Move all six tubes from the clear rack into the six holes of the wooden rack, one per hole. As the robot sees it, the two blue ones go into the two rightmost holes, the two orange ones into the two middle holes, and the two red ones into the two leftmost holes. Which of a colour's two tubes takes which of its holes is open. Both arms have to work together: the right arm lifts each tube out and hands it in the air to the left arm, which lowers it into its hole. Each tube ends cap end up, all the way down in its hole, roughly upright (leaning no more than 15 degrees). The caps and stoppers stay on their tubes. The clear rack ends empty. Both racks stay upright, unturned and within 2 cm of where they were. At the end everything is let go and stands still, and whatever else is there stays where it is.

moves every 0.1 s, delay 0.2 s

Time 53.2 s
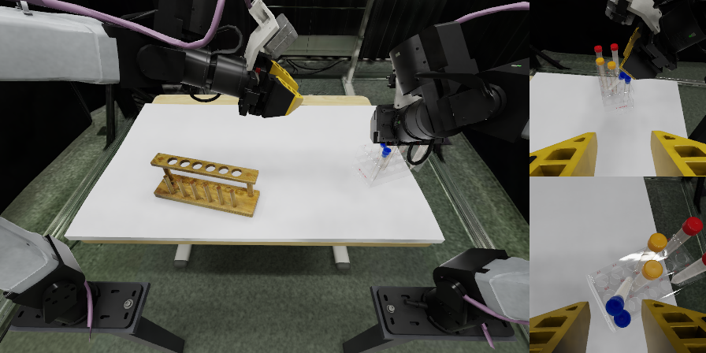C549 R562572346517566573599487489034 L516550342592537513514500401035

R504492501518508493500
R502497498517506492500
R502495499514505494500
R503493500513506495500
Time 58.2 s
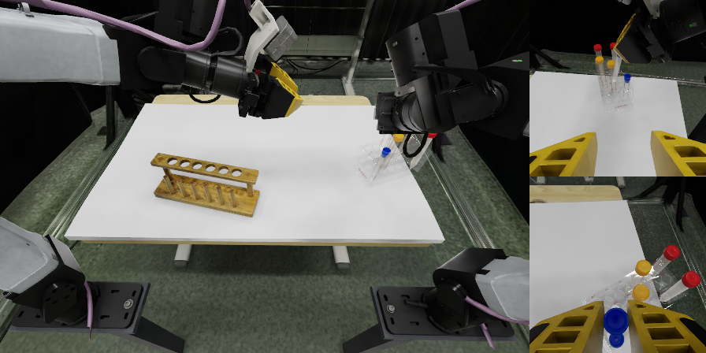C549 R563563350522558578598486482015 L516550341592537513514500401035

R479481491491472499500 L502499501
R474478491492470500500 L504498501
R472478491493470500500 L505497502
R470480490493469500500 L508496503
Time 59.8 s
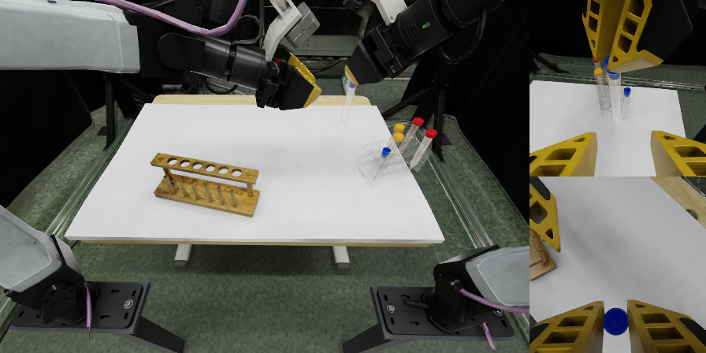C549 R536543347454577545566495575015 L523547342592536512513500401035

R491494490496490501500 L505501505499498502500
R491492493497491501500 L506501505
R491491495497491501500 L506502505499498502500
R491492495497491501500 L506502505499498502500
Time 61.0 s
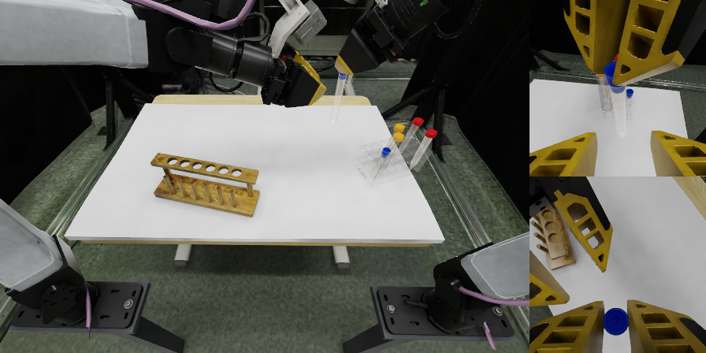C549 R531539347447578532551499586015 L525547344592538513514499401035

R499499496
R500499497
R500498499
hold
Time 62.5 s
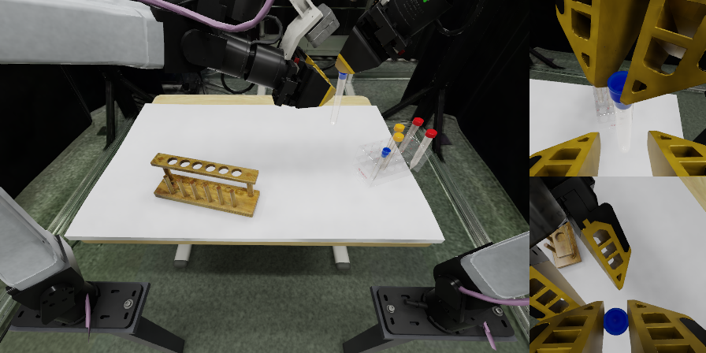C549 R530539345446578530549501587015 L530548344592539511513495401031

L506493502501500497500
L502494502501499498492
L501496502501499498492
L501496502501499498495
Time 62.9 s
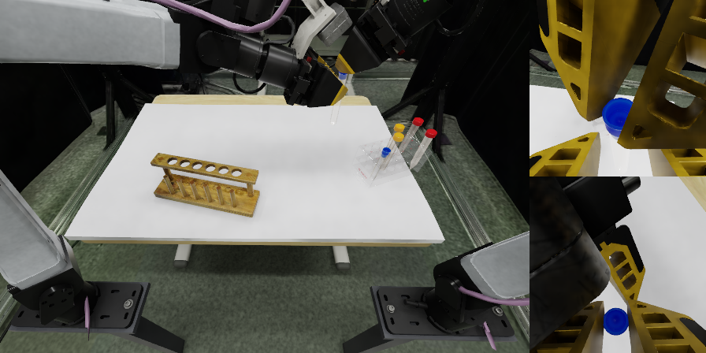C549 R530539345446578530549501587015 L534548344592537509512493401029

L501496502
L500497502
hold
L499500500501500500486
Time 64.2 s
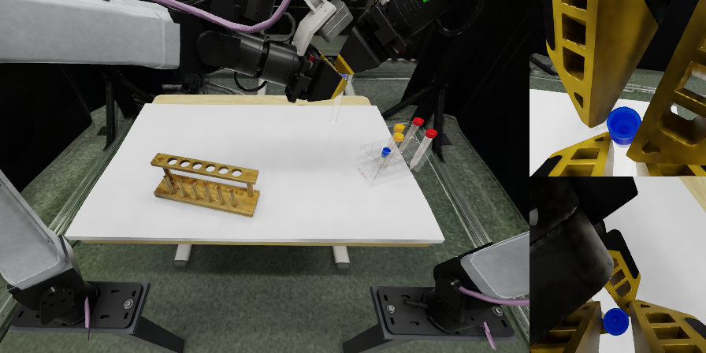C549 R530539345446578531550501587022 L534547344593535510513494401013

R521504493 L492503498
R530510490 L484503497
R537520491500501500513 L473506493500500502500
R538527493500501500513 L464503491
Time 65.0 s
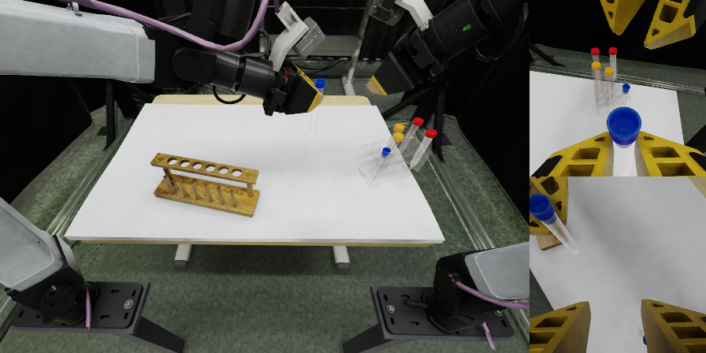C549 R546546344448579533554501584033 L524552343592538512516493401013

R521528498 L462510489503503499500
R520529498502498502500 L463509489504503498500
R518527498502498502500 L465509489504503498500
R518529498502499502500 L465510489504503498500
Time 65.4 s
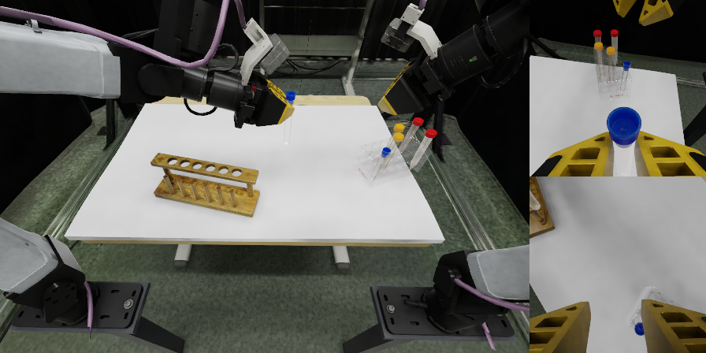C549 R554555344448578534556502583033 L512557341591539513517494402013

R516529498503499503500 L466510490504504498500
R515528497502499503500 L468511489503504499500
R509519497502498503500 L479506491503504499500
R506515498502497502500 L483504490503504498500
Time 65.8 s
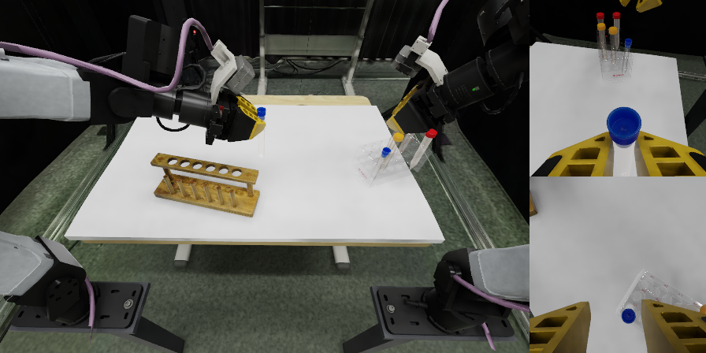C549 R561565345448578535558502582033 L499563339591539515518495402013

R504515497502498503500 L485504490502504499500
R504518496500499503500 L484505492502504499500
R504517495499499503500 L486503493502504499500
R502513496499499503500 L488503492501504499500
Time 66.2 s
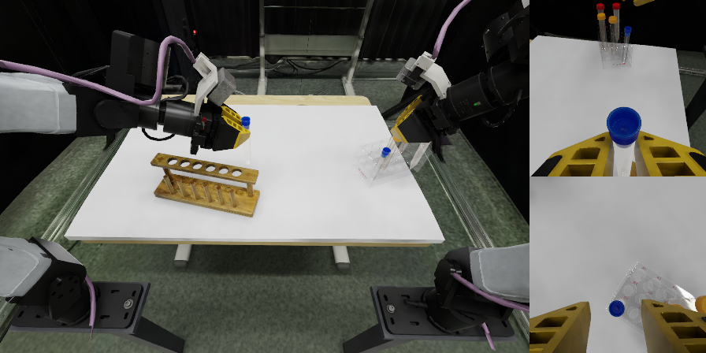C549 R564570345448577538558499582033 L493566338591539515518497402013

R501513496499499503500 L490503491500503499500
R500514495497499503500 L491503491500503499500
R500514494497499503500 L491502492500503499500
R501514494497499503500 L491502493500503499500
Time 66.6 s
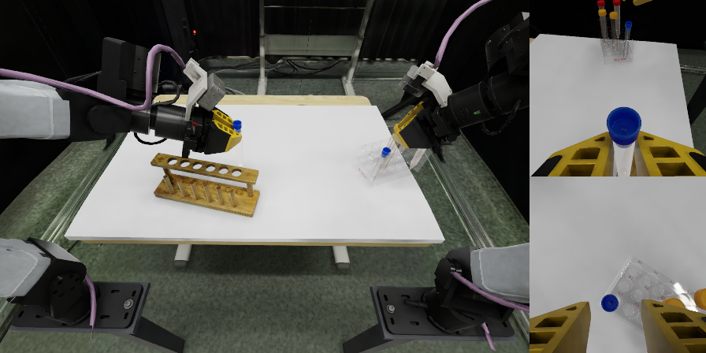C549 R566573345448576539558497581033 L490568337591538515517498401013

R500514494497499503500 L493501493500503499500
R499512494496499504500 L495500493500503500500
R497509494496499504500 L497499493500503500500
R497508494496499504500 L498499494
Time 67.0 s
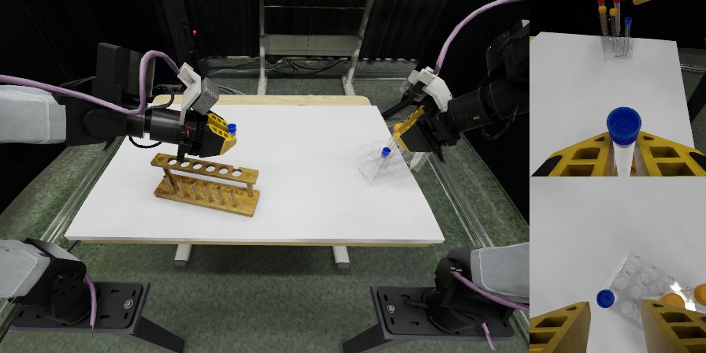C549 R568575346449576540558497581033 L487569337591538515517498401013

R496507493496499503500 L498499494
R496507493496499503500 L498499494
R497507493496499503500 L498499494498502499500
R497505494497499503500 L499499494
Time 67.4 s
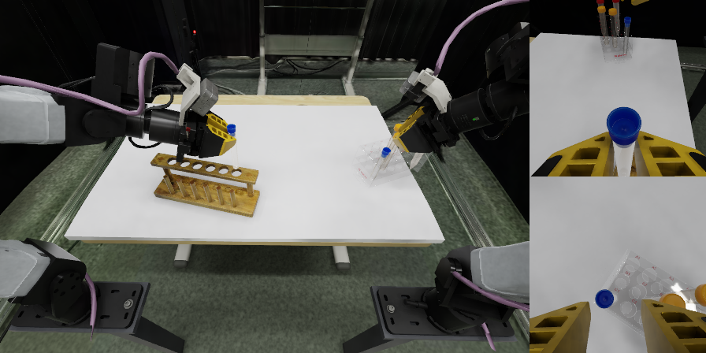C549 R568575346448576539558497581033 L487569337591538515516499401013

R498503496 L499500496
R498501497 L500501497
hold
hold
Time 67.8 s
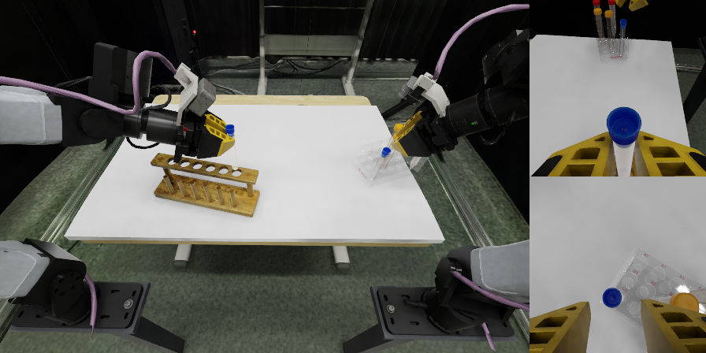C549 R567577344446575537557501582033 L487569335592537513515498401013

hold
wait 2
R498502502 L500504503501500499500
R494505503 L500508504
R492510505 L501513505502500498500
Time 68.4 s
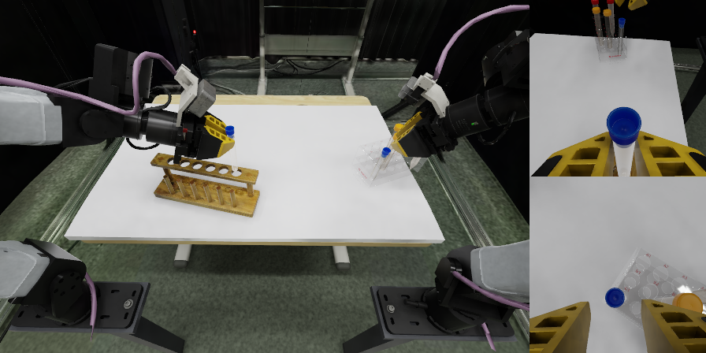C549 R567577344445575537557502582033 L487569335592538513515498401013

R491515508501500498500 L502516506
R494515508 L502521506503500499500
R498515509502502498500 L502523506503500498500
R502510509502502497500 L502525506504500498500
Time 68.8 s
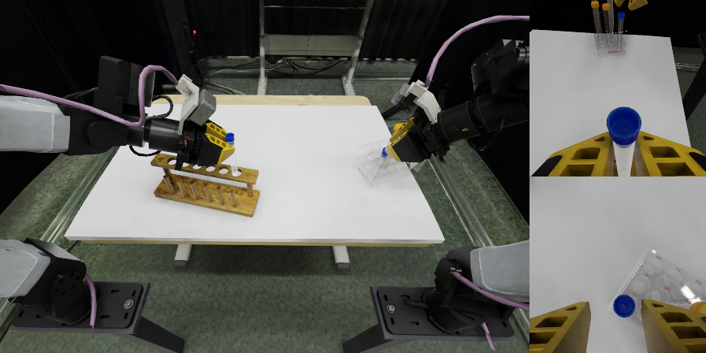C549 R564580343444575535556503583033 L487574335592537512514497401013

R503505508502502497500 L502526506503500498500
R503501507502502497496 L502525506503500499500
R503501506502502497500 L502524505502500499500
R502501505501501497492 L502514505
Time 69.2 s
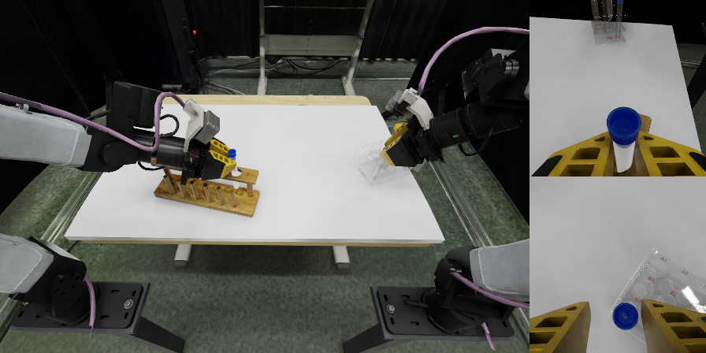C549 R563583344444575536556503583033 L486584335592538512514496401013

R502500504501501497494 L502505505503500499500
R502500503501501497483 L502500504
R503500503501501498486 L501501503
R501493500499501499492 L501501503501499500518
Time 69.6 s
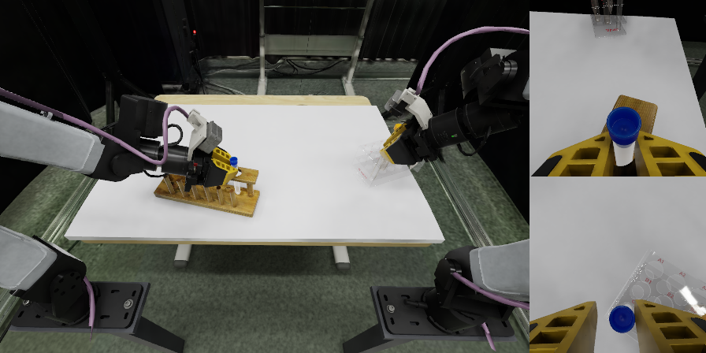C549 R563584345445575536556502583021 L487588335592537512514497401013

R500485497498501500495 L501500503501499500518
R500476496498500499495 L497496502500499500522
R499469496 L494492501500499500511
R499466495500500500506 L496482500500500500506
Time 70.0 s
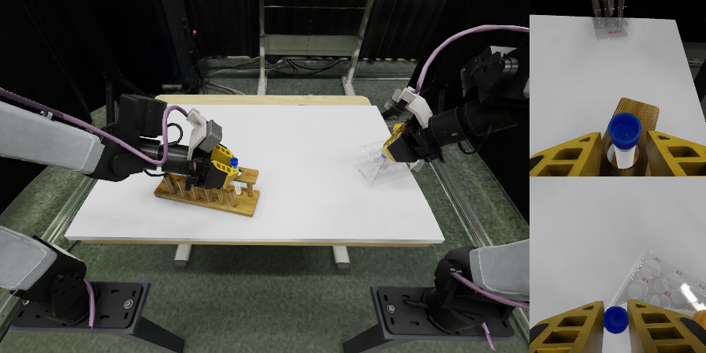C549 R564582345446576536557502582015 L487588335592537512514498401031

R499466493 L500470499
R498465492 L512460501
R498466492500499501500 L522454503
R498464492 L530455503499501501495
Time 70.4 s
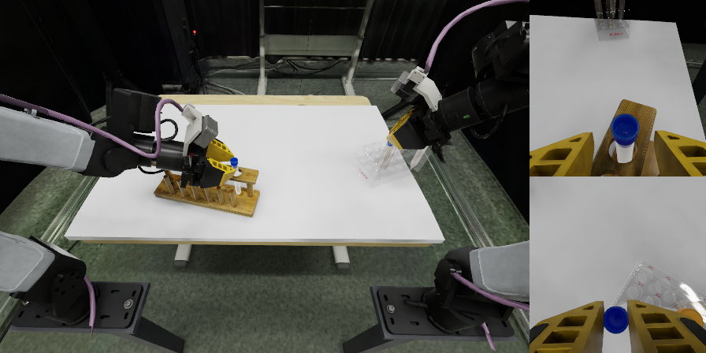C549 R564574345446576536557502582015 L486583336592537514515498401039

R497462492498499501500 L533459504497499503495
R485458493 L534461507497497503500
R472457493 L535463508497496503500
R456460492497499501500 L535468509496495504500
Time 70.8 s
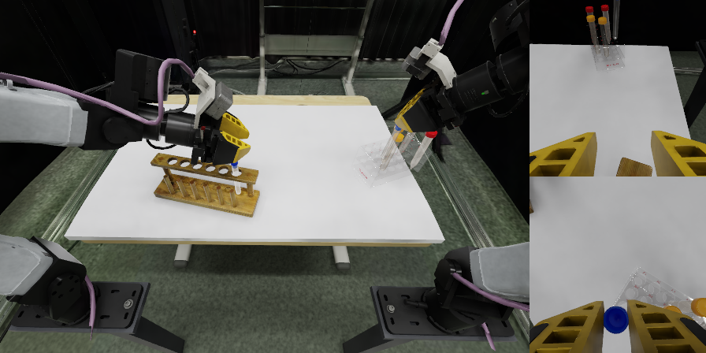C549 R563563345446576537557501582015 L495568336593535510510501401035

R450460492497500501500 L536471510496495504500
R449459492498501500500 L535470511496495504500
R450457494499502500500 L535468511497495504500
R460464496499503500500 L528473509497495503500
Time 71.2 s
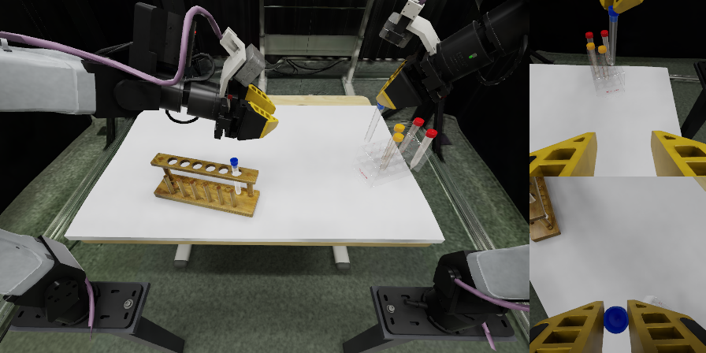C549 R548551344444576533551501586015 L508556337593535509510500400035

R471476499497504500500 L520481507498495503500
R482486501496505500500 L512489506497496503500
R486489501497504499500 L510492506498496503500
R489489500 L508492506498497503500
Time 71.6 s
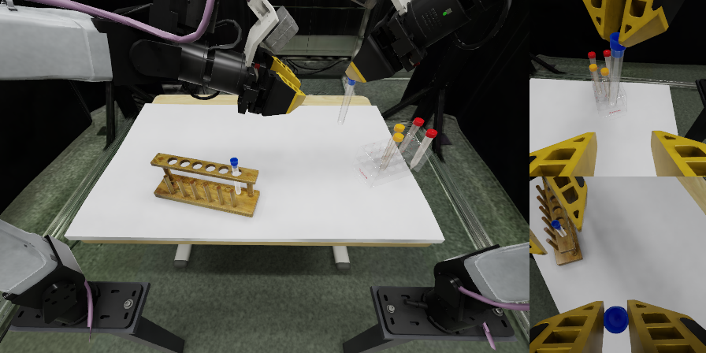C549 R533539342443576532549500587015 L517547339593536510511500401035

R485485500501500500500 L510489504499497502500
R482482500502498501500 L511485504
R485485501 L509488504
R493491501 L506492504
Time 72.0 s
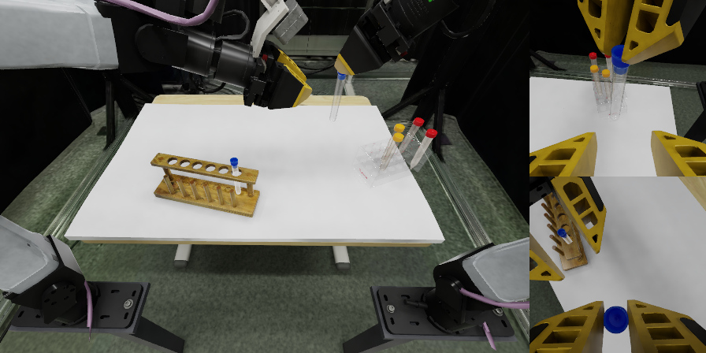C549 R528536342444576531549501587015 L519544340592537511512498401035

R500496501 L503497504
R501496502 L502498504
R501496501 L503497504
R501496501 L503496504
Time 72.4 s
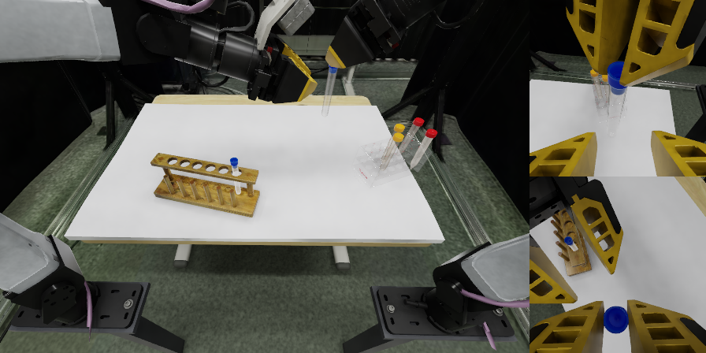C549 R525535342443576531548501588015 L520543340592538511512498401035

R500496502 L503496503
R500497502 L502498501
R500498501
hold
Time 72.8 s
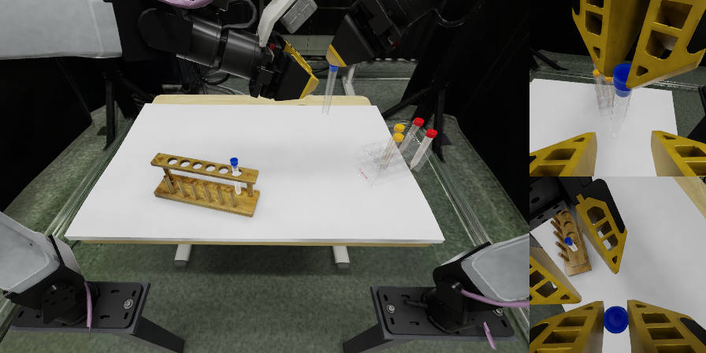C549 R525534342443576531548500588015 L521542340592538512514498401035

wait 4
L504498501502501499500
L508497501504501499500
L515496503510500497495
L519494504515500494495
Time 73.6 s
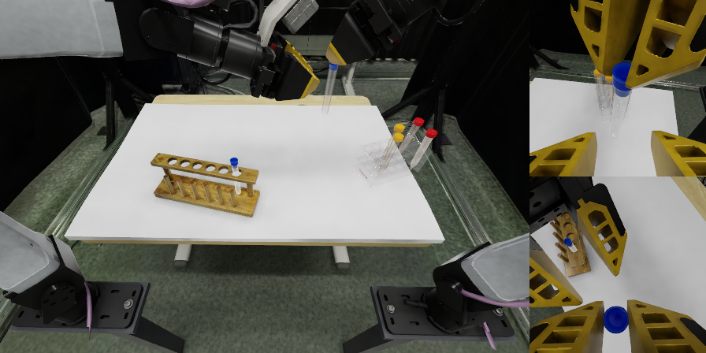C549 R525534342443576531548500588015 L521542341591539513514498401035

L520493506514500494500
L517495507510499496500
L510500507506499498500
L505498505505499498500
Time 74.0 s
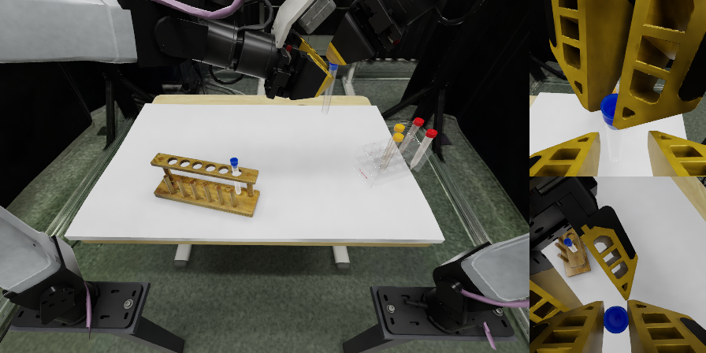C549 R525533342443576531548500588015 L527541341593534515513506401031

L502493504505499498491
L501492503504500497491
L501493502504500498495
L501493502504500498500
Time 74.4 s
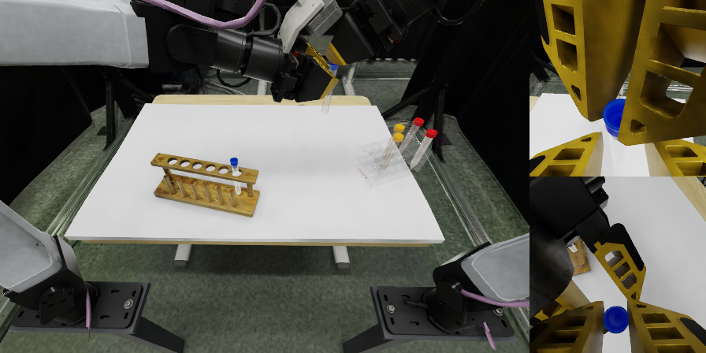C549 R525533342443576531548500588015 L529542342592535516515507401025

L500494501503500498500
L500496501
L500497500501500499486
L499499500501500500486
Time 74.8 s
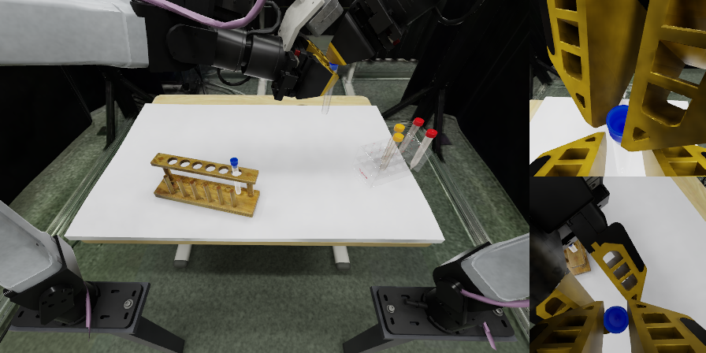C549 R525533342443576531548500588015 L529541342593533517515510402023

L499500499500500500493
hold
hold
hold
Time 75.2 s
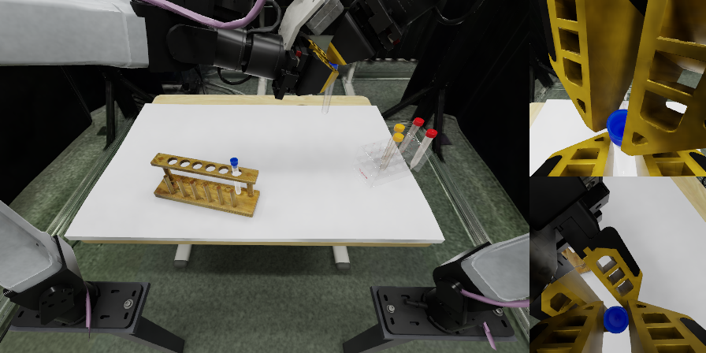C549 R525533342443576532548500588015 L529541342593532517514510402013

R500499500500500500514 L499500500500500500505
R500499500500500500506
R508499499
R517500499
R527505502500507500500 L496501499
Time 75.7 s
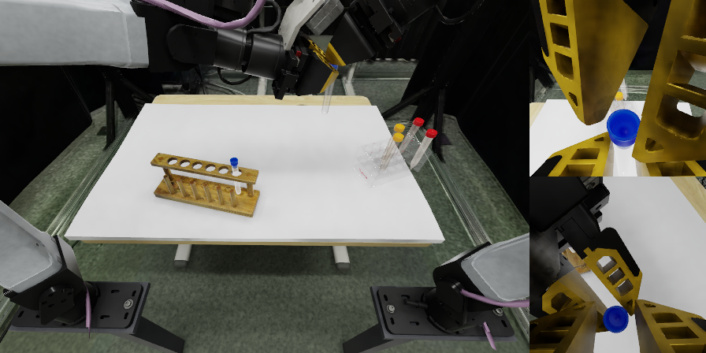C549 R525533342443576532548500588023 L529541342593532517515510402013

R534510504500514500500 L492501498
R540517509502521498513 L486503496498501501500
R540520514502524498513 L482501494
R535520516503525500507 L475501495498502500500
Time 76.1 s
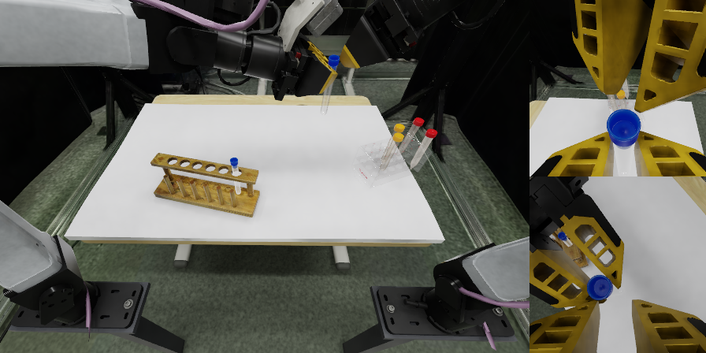C549 R533536342445576534555503583024 L529542342593533518516511402013

R534519518504526501500 L471506494497502501500
R533519519505527501500 L467512493496502502500
R533517520505527501500 L465514492495503503500
R533517521506528501500 L463516491495503503500
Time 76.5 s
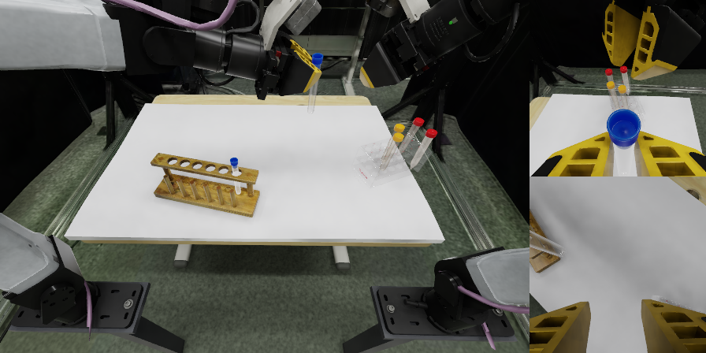C549 R544544345457578545574503567033 L521541342593532519516510402013

R534518522505528500500 L463517491495503502500
R534520521505528500500 L463520489494504502500
R534519522506529500500 L464521489494504502500
R534520521506529500500 L465521489494504503500
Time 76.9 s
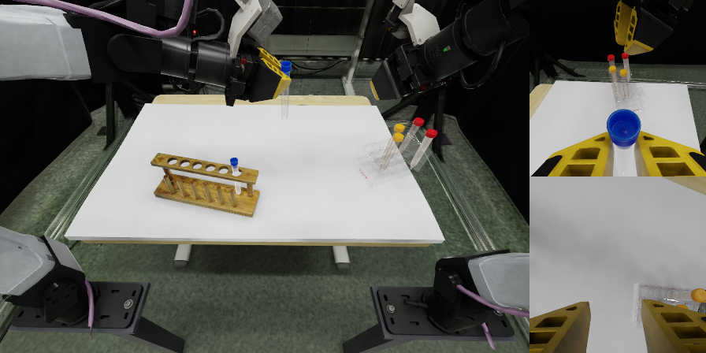C549 R554553350470579554589503545033 L509544342592533519518508402013

R534519521507529500500 L466522489494504503500
R534518521507529500500 L466522488494505502500
R534519521507529500500 L466524487494505502500
R532519519506528500500 L468524487494505502500
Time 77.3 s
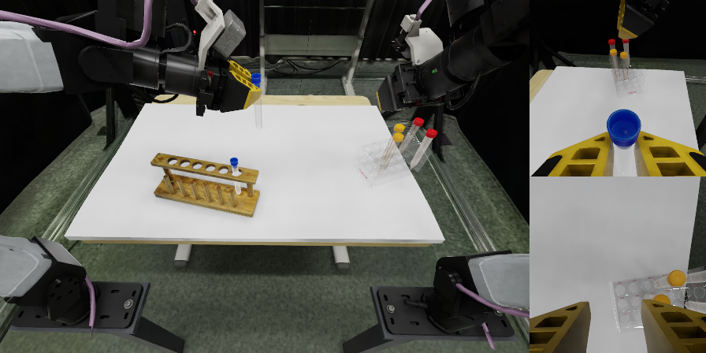C549 R563562354487579559598502520033 L498548342592535519518506402013

R529519518505525500500 L473521486494505502500
R525517516505522499500 L478518487494505501500
R518510512505516499500 L487514487495505500500
R516508510505513499500 L489513487495505500500
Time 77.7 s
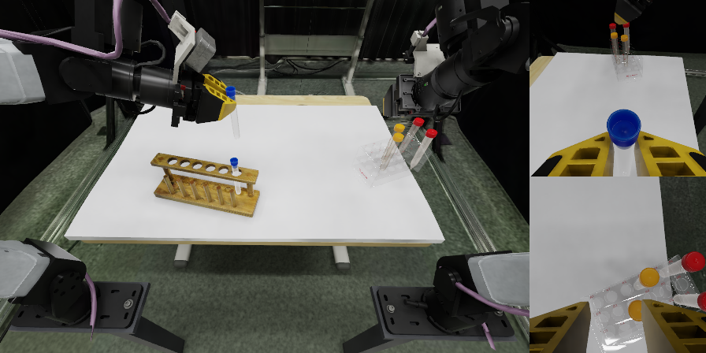C549 R570569359502578562600502495033 L488554341591537518518504402013

R514508508504512499500 L490512488495504500500
R514510507503511499500 L488511490495504500500
R513511505502510499500 L489511490495503500500
R512510505502509499500 L491511489494503501500
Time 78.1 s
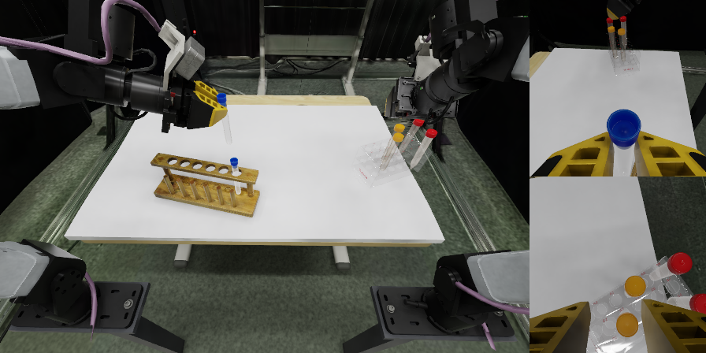C549 R574571361509577563599502484033 L484556340591537517517503401013

R512509504502509499500 L492511489494503501500
R511509504502509498500 L492510489494503500500
R511509503502508498500 L492510490494503500500
R509507503502506498500 L494509490495503500500
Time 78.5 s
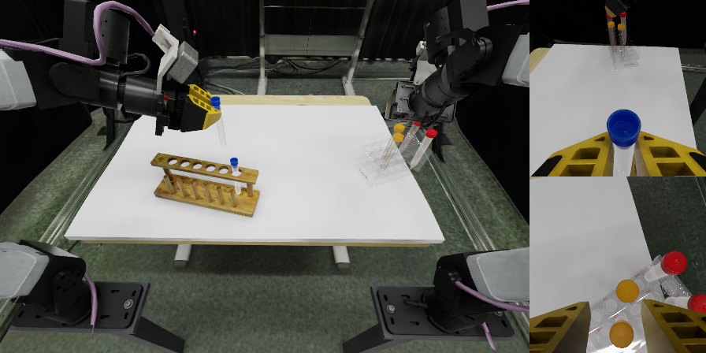C549 R576574362513577562597502477033 L482557340591538517517503401013

R507504502502504498500 L497507490495503500500
R506503502502503499500 L498506490495503499500
R505503501502503499500 L498506490495503499500
R505503501502502499500 L498506491495503499500
